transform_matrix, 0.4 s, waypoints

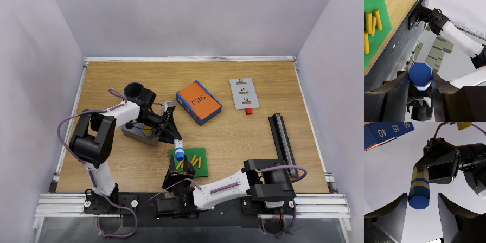R 134 41 146, 92 20 -35, -6 93 36, 45. L 220 44 139, -29 -90 -31, 18 -37 91, 30. Camera -172 17 979, 49 1 -87, 0 -100 -1
right matrix: -0.394 -0.065 0.917 0.134 0.312 0.929 0.200 0.041 -0.865 0.365 -0.346 0.146; gripper: 0.045
left matrix: 0.941 0.176 -0.288 0.220 -0.207 -0.372 -0.905 0.044 -0.266 0.911 -0.314 0.139; gripper: 0.030

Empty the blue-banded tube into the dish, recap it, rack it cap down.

right matrix: -0.358 -0.046 0.933 0.102 0.309 0.937 0.165 0.023 -0.881 0.347 -0.321 0.160; gripper: 0.046
left matrix: 0.952 0.140 -0.271 0.219 -0.203 -0.372 -0.906 0.049 -0.228 0.918 -0.325 0.144; gripper: 0.000
